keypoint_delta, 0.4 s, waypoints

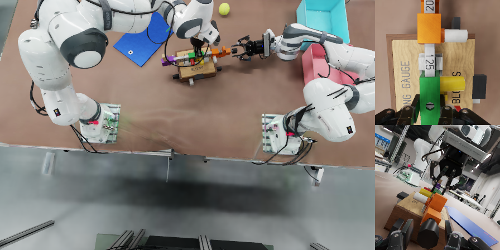R 262 926 630, -98 -1 -19, -16 -46 87, 47. L 51 904 591, -1 100 0, 19 0 -98, 29. Camera 1035, 0 98 22, 100 0 0

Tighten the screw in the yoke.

R502500501493482536506519465 L500500500494500528505500472
